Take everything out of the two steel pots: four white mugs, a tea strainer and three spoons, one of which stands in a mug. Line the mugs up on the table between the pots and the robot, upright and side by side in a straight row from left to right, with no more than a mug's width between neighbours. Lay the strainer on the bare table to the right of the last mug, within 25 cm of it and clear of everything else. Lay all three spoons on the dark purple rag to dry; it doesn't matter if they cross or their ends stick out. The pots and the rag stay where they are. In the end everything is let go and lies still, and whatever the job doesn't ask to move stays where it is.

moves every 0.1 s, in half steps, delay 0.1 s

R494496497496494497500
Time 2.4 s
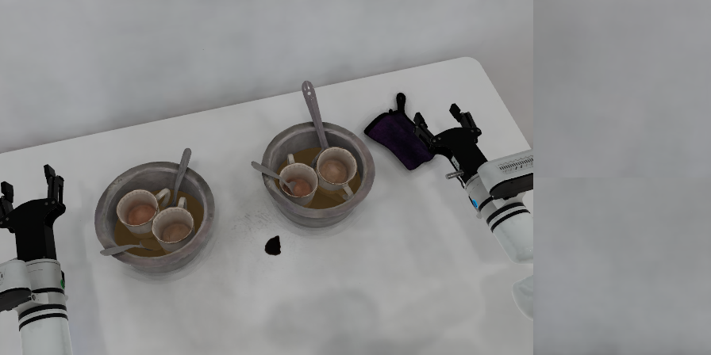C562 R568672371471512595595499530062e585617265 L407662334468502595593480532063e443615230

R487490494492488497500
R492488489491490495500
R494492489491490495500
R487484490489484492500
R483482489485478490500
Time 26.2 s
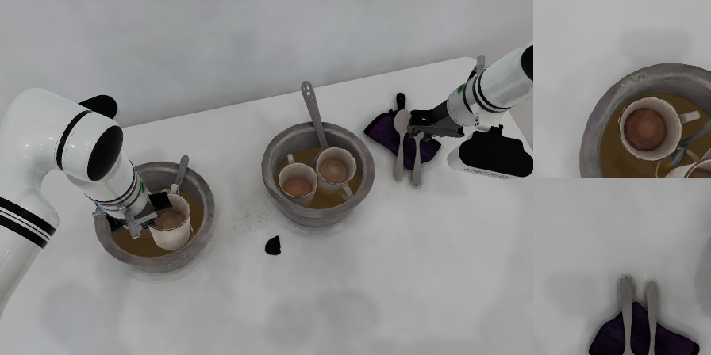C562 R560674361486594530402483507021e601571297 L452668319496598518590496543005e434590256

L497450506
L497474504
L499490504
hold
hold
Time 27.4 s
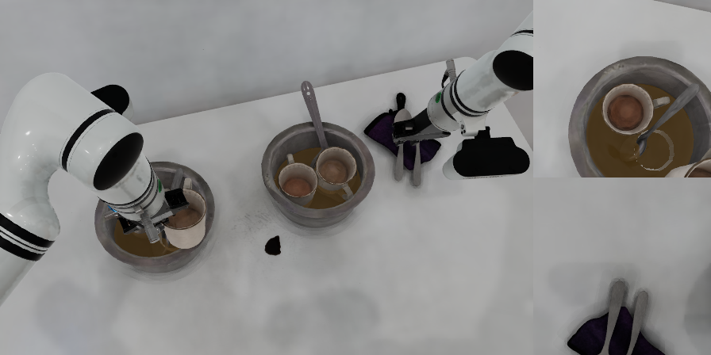C562 R552673356489596528403496478021e594570300 L462659313497598522589493544005e433589255

R403490459500432476500 L605524433507502497496
R407492458502432474500 L598550438509502493496
R405490458502432476500 L587574446511502494496
R411490460499438478500 L565590457507500493496
R418492464501444478500 L551592471507500493496
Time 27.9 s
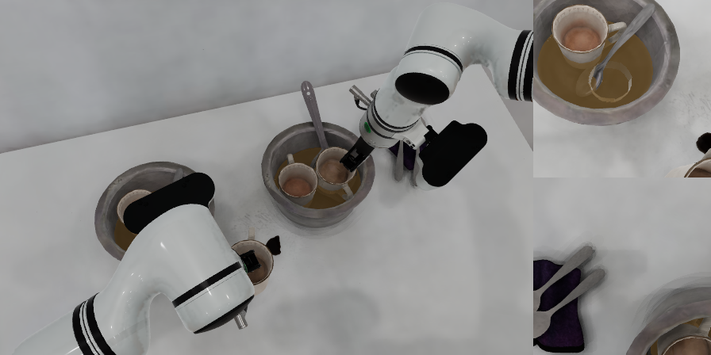C562 R530671346496597524435516425021e576568303 L485671298500595530589487543005e440602249

R436494468500456484500 L522576485
R449496474500466488500 L511558494e501504494
R475498488499484492500 L502536502e497492508
R489500492 L499520506
R499500496e502508498 L499508504500500500520
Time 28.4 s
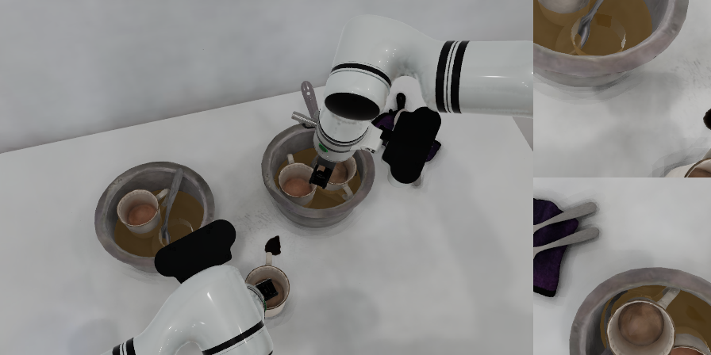C562 R518670341501597524462522410021e563568302 L490687295501595532589484543005e442607244

R497502495 L502500500500500500520
R499504494 L502498498500500500516
R499502496 Le497492510
Le497492510
hold
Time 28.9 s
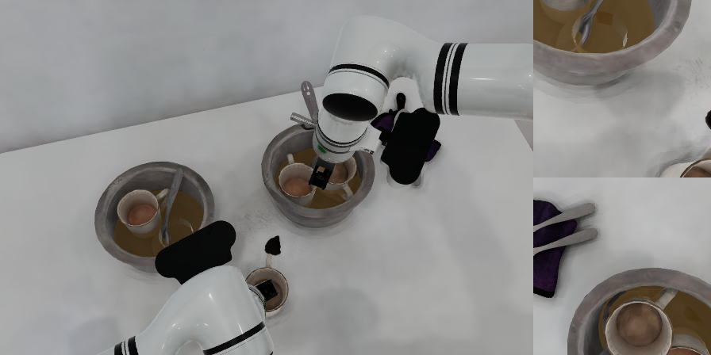C562 R518670340501597523462522410021e562569302 L490687295501595532588484544024e442606244

hold
hold
hold
hold
R512514500 L501484494
R523526497 L501468490
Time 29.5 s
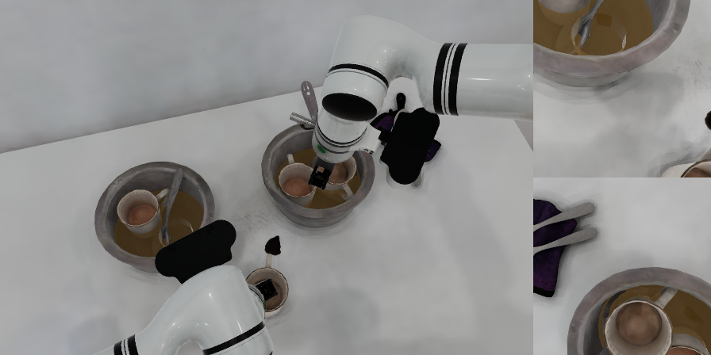C562 R518670341501597524463522410021e563569302 L490686295501595532589484543024e441605245

R524542500 L498450490
R519548505 L496440489
R512544504 L495438493e490472527
R504538503 L496442497e492470529
R499528504 L496454501
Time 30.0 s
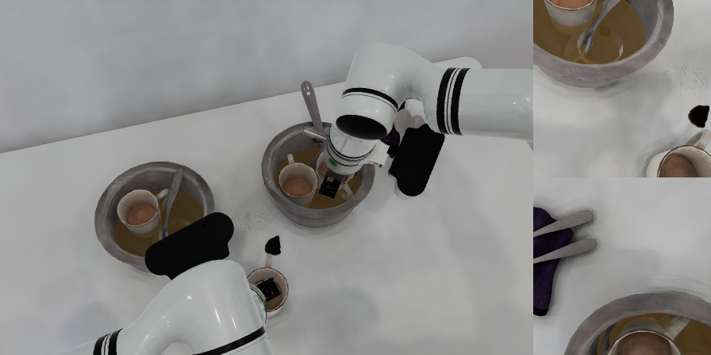C562 R523680341501597523463522410021e564575301 L490673292502595531588484544024e439602248

R499524504 L496468499
R500514502500500502480 L496484499
R500506498498500502480 L498494502
R500500500500500500491
hold
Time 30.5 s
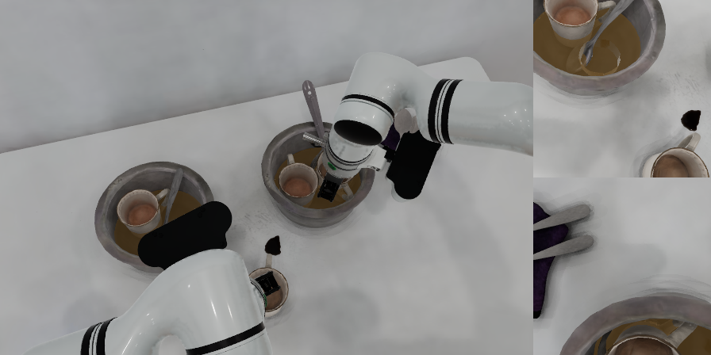C562 R523684342500597523463522410005e563577300 L490667292502595532589484543024e439599251

R500486502
R497472506
R496444514
R496426514
R498418512e521458511
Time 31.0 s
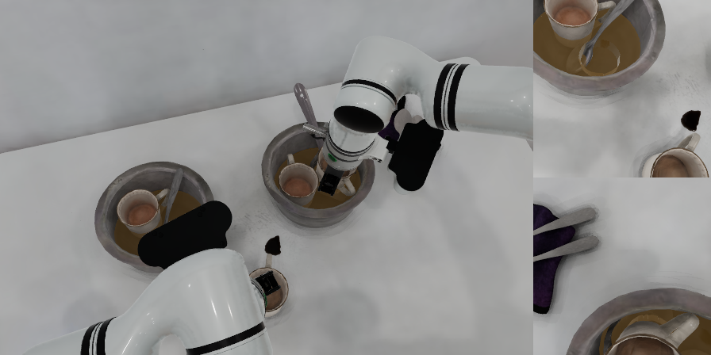C562 R522677342501597523463521410005e564573302 L490667292501595532589484543024e439599251

R501420508e521460509 Le495490507
R505440509 Le495490507
R501454506
R497474504
R497490504
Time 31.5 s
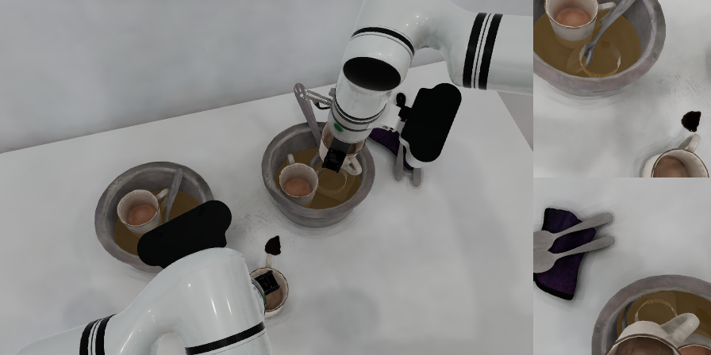C562 R522662343501597523463522410005e568565303 L490667292501595532589484543024e439598252

hold
hold
hold
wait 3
R502486484500486500496 L480504513501514504500
R503474468498472500496 L462506525501526506500
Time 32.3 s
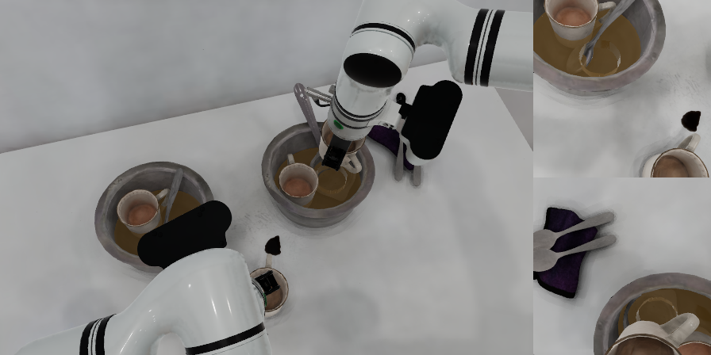C562 R522661343500597523465522409005e569564304 L489667292502595532590484541024e437597252

R509464451498456498496 L431510540502536510500
R513458437501446496496 L414512550504546513500
R514462431501440496496 L407512553504544515500
R514468433501436496496 L414512550502542512500
R513482439499436496496 L422510547502540510500
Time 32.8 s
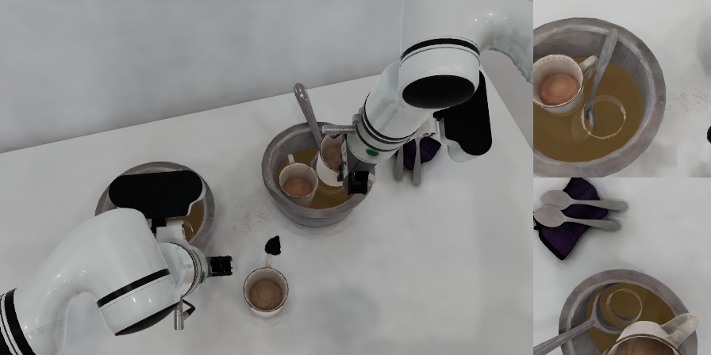C562 R523652328492598521511522403005e580557304 L473670303505594533600494500024e424588249

R511490441499438496496 L423510543502536510500
R510506447499438496496 L429510540502534510500
R507516451499436496496 L433510541503534509500
R508534457499438496496 L437510541503530507500
R508546463499438496496 L440512538503526507500
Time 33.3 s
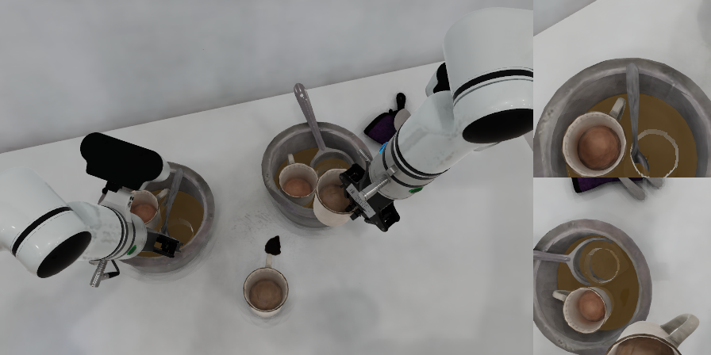C562 R525653314486598514566519427005e587555303 L455673314508594532593504464024e417580247

R505560466499438496496 L455512528501520506500
R501568468497436495496e502554498 L468508522501512504500
R502574470497438495496e496558497 L488504510500506500500
R503578468497440495496
R500584472496450497496 L506500501
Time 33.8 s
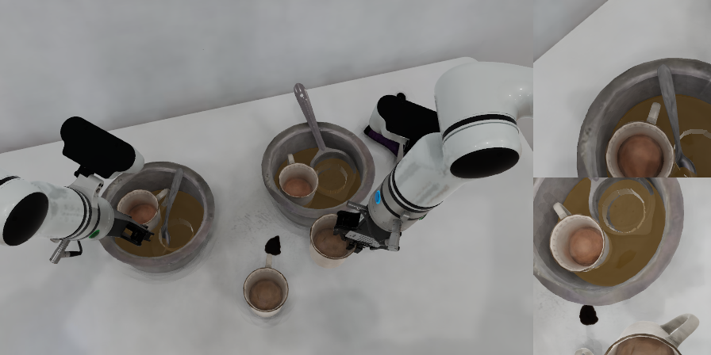C562 R527668307485599504597515479005e588565302 L446676319509594532587508452024e417579247

R497588477498460500496 L504500501
R499574482498480500496
R496554487
R495534493e500540488
R499522494e504534488
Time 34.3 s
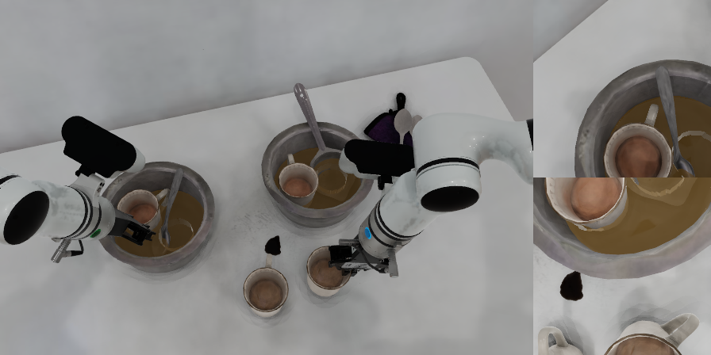C562 R527685305486599500599514502005e584576301 L446676319509594532587508452024e417579247

R501512492498500500520
R503504494498500498520
R498500498500500500515
R499502496
R499502496
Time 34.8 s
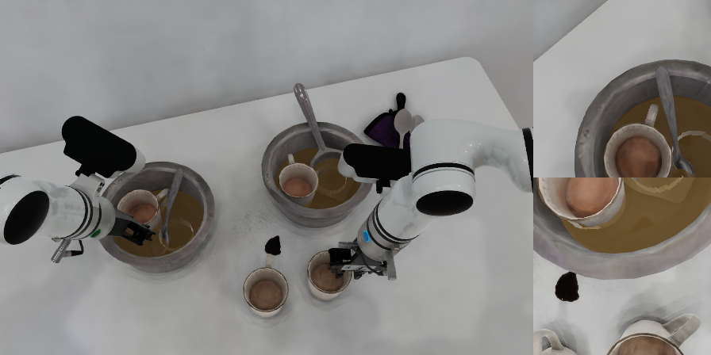C562 R527687304486599500599514502024e585579300 L446676319509594532587508452024e417579248

R501502496
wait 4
R502484498 L508508513
R504466499 L514514526
R505444505 L523526534
R507434507 L523536534
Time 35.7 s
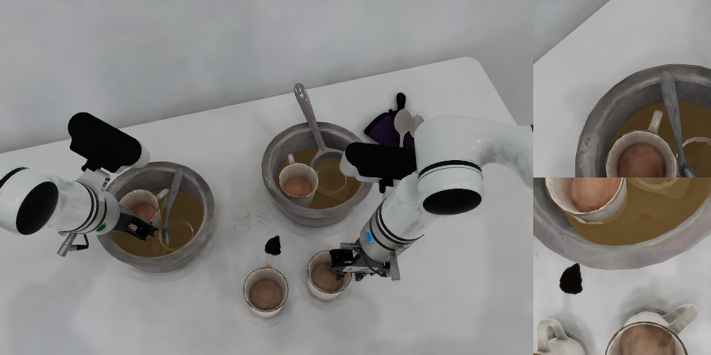C562 R527683303486599499599514502024e586577300 L447678323509594532587508452024e420581250

R507434509 L519538523
R507438509 L516532515
R505452507 L511524510
R503464507 L509518507
R503480505 L505510507502500500477
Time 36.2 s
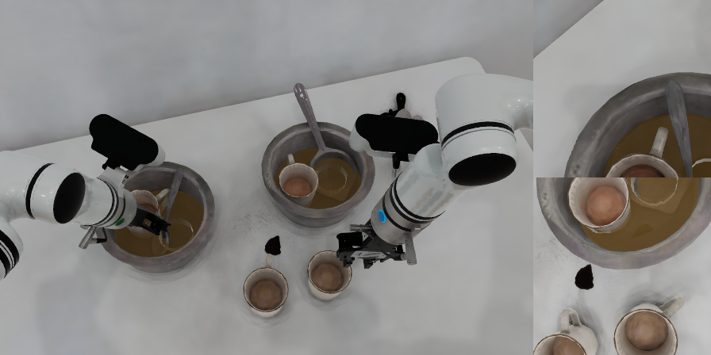C562 R528669303486599500599514502024e589568302 L450686327509594531587508452024e428586254

R501492504 L503504505502500500477
L500500502500500500488
L498500500500500500495
L498484500500500500495
L500466500500500500495
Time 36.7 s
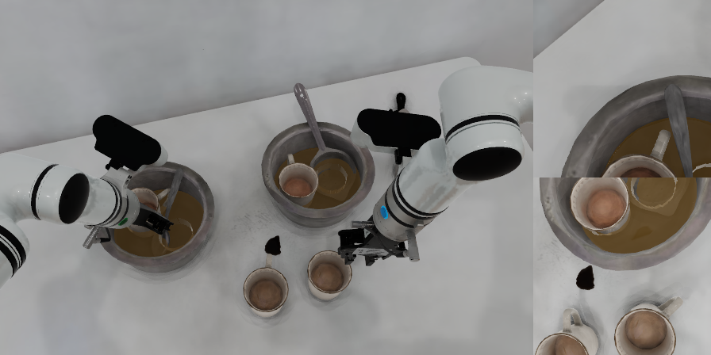C562 R528668304486599500599514502024e589566302 L451686328510594532587507452006e428586254

L493436503
L495412505
L491406509
L491408507
L493428505
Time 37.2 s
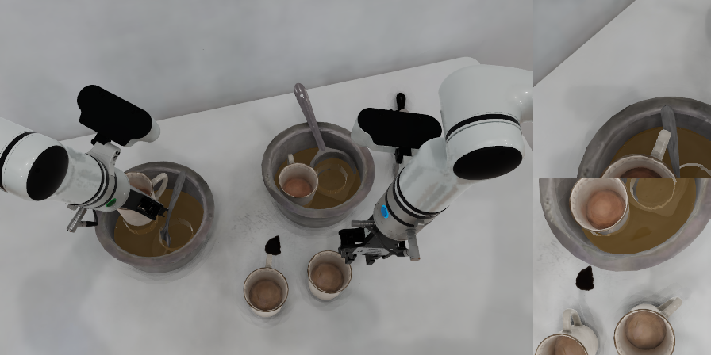C562 R528667304486599500599514502024e589566302 L451669327510594531587507452006e423577254

L495448505
L495474503
L497488504
hold
hold
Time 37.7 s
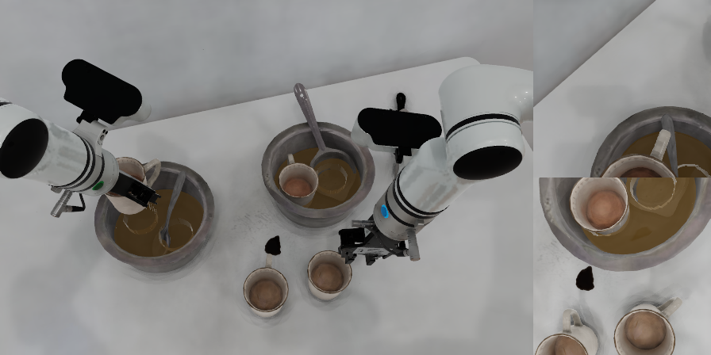C562 R528667304486599500599514502024e589566302 L450661328509594532587508452006e420571253

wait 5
R492502525506500499500 L512490486
R484506552514500498500 L525480471502496502495
R473512583525498496500 L538468449501494504495
R465514598529498496500 L547460432501494504495
R464510594527498498500 L554462423503494507495
R469512582525498498500 L557466419505492507495
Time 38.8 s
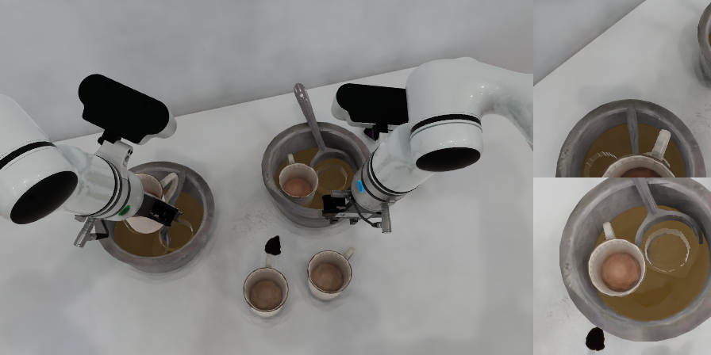C562 R523669322488598518599511504024e582567303 L461653315507594533591508458006e418568252

R476510563518498499500 L565486419505494507495
R479508543512498498500 L565508417503494507495
R491506523506498499500 L561550432501498504495
R493504505 L550582449502500502495e542564516
L538602459e536574501
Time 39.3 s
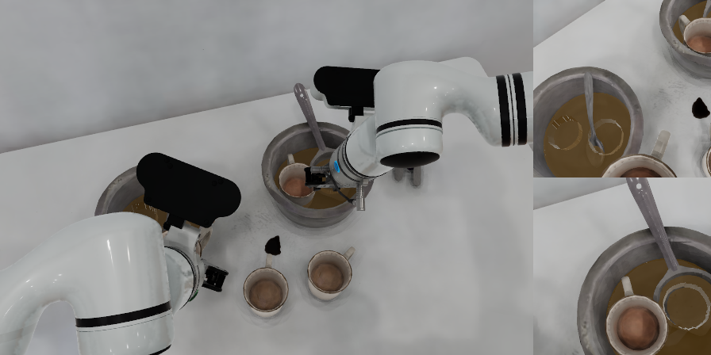C562 R519670335489595530599509506024e575569303 L475657296499593536593514467006e424573256

L537606467500502498495
L526600478
L521592483498498498495
L511568492
L507548493
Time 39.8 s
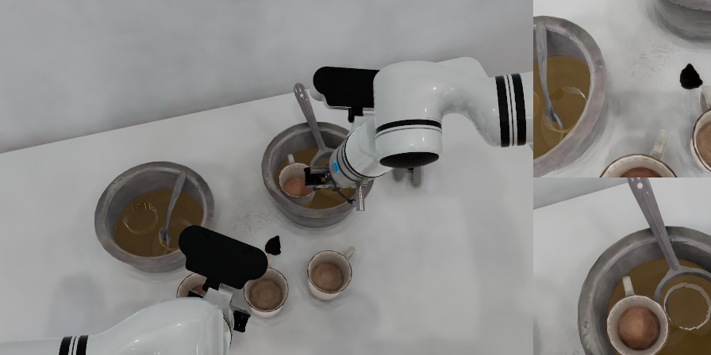C562 R519671335489595530599509507024e575570303 L480682290499593536594514468006e430589253

L504530499e506536475
L500520498e504534474
L501512494500500500519
L501504496500500502519
L502500498500500500515
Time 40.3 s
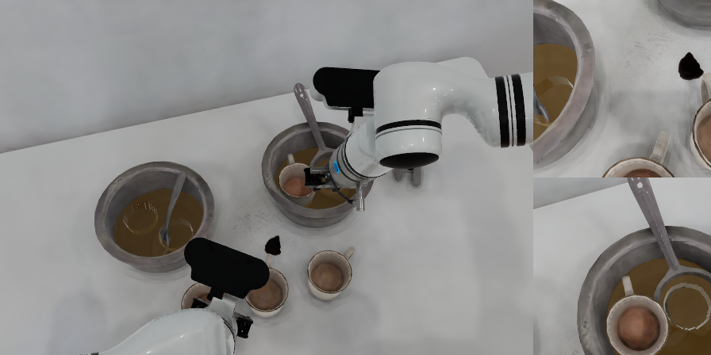C562 R519671335489595530599509507024e575570303 L480687290499593537594514468015e431596249

Le501508494
hold
L499502496
hold
hold
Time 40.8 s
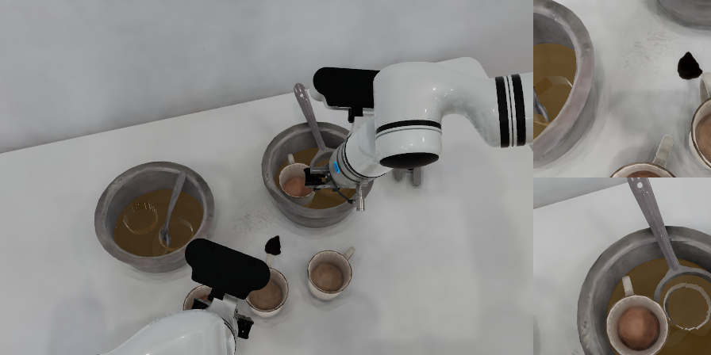C562 R519671335489595530599509507024e575570303 L481687290499593536594514468024e431596248

hold
hold
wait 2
R498514514 L501484494
R496530530 L502470488
R495546536 L498452488
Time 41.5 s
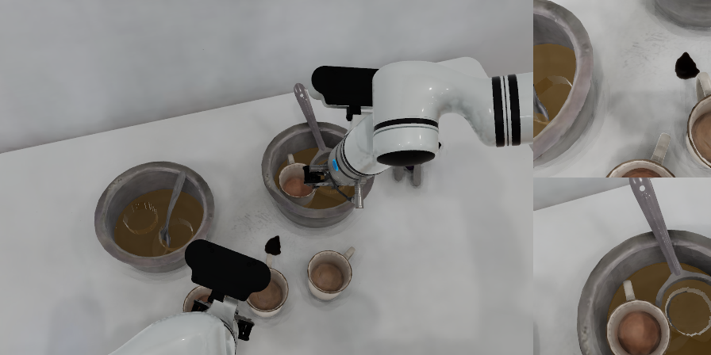C562 R519672337489595530599509508024e574571303 L481685288499593536594513468024e431596248

R492556537 L496438487
R492554525 L497438493
R492548511 L496442497
R491536503 L496456499
R496528501 L496468497e501492506
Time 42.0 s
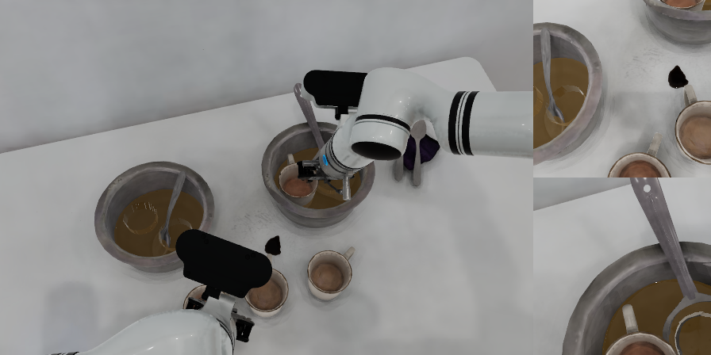C562 R517684345489595530599509507024e568579300 L481671286499593536594513468024e429591251

R496516499500500502476 L496484499
R498506498500502502476
R500500498500500500488
R500500498498500500495
R500482498498500500495
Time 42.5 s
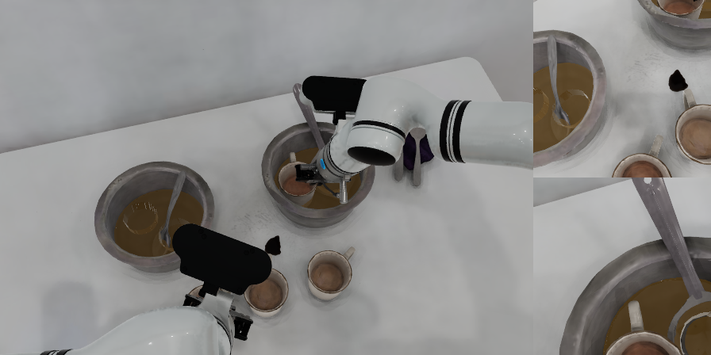C562 R517687345489595530599510507006e567582299 L481668286499593537594514468024e429590252

R500466498500502500495
R497434504
R499410508
R499402510
R500406510
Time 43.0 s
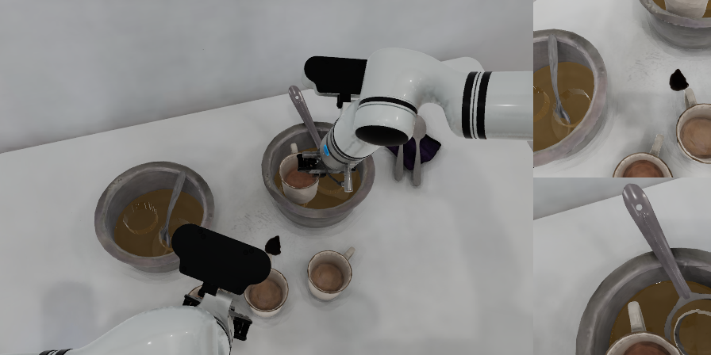C562 R517674344489595529599509506005e571574302 L481668286499593537594514468024e429590252

R499426508
R499444508
R497470504
R497486504
R498496500
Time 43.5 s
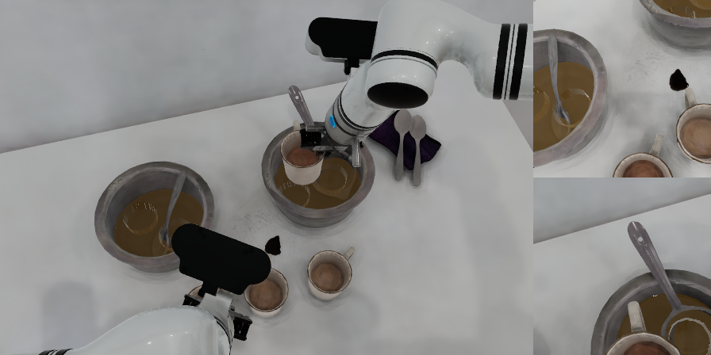C562 R517661345489595530599509506005e573565304 L481668286499593537594514468024e429590252

R498496502
R498496502
R498496502
R498496502
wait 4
R513494482498498500496 L489504517502502498500
R526488461 L479506535505502497500
